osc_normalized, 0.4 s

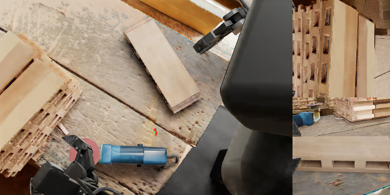R 181 -243 86, 46 75 -47, -24 -40 -88, 33. L 380 244 247, 81 -8 -58, -11 -99 -2, 108. Camera 168 147 915, 11 -20 -97, -88 -47 0

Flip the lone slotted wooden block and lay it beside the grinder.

[0.145, 0.167, -0.183, 0.001, -0.001, 0.001, 0.41, 0.000, 0.000, 0.000, 0.000, 0.000, 0.000, -1.00]
